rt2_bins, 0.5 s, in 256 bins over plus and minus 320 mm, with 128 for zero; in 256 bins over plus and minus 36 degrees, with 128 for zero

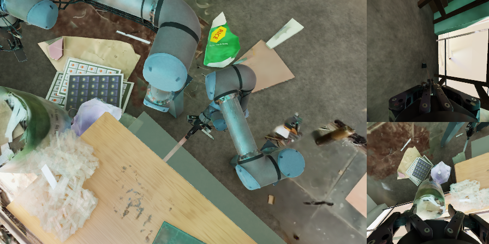R 370 -709 1185, 35 -17 -92, 35 94 -4, 88. L 140 -96 370, 83 -8 -55, 55 -4 83, 4. Camera 285 -5 1968, -13 -11 -99, -65 76 0

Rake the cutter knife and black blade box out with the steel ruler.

0 128 128 128 128 128 128 1 119 133 133 128 134 124 255
